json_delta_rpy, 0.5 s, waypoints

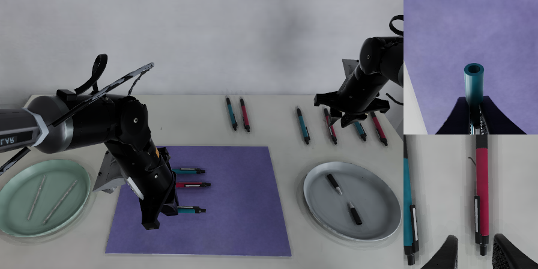R 521 -289 62, 28 0 -96, -10 -99 -3, 26. L 287 67 62, -1 -26 -97, 100 1 -1, 10. Camera 15 2 512, 71 3 -70, 3 -100 -1

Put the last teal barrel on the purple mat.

{"right": {"position": {"x": 6.1, "y": -9.8, "z": 4.0}, "rotation": {"roll": -1.8, "pitch": -1.6, "yaw": 0.6}, "grip": 0.29}, "left": {"position": {"x": 0.6, "y": 0.9, "z": -4.8}, "rotation": {"roll": 0.0, "pitch": 0.7, "yaw": 0.3}, "grip": 0.00}}
